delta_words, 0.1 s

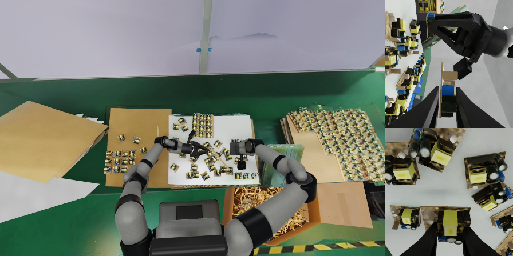R 257 1101 360, -1 96 27, -100 0 -6, 23. L 90 1077 341, 99 -2 -11, -2 -100 2, 16. Camera 1163, 1 91 40, 100 -1 0

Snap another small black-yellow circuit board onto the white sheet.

R right 6 down 22 away 11 cw 4 tipright 1 close 23 L right 0 tipaway 0 close 16
